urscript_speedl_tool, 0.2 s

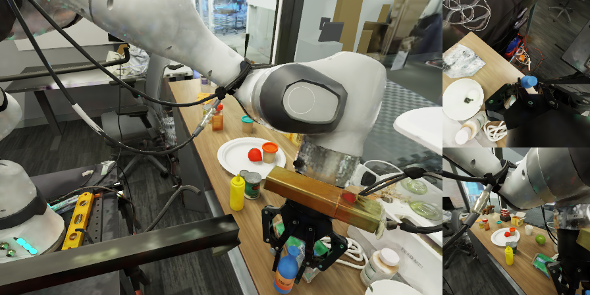R 111 406 210, -25 88 -41, -85 0 52, 31. Camera 505, 0 59 81, 100 0 0

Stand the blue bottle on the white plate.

speedl(in_tool([0.003, 0.000, -0.002, 0.00, 0.00, 0.00]), a=5)
rq_move(254)
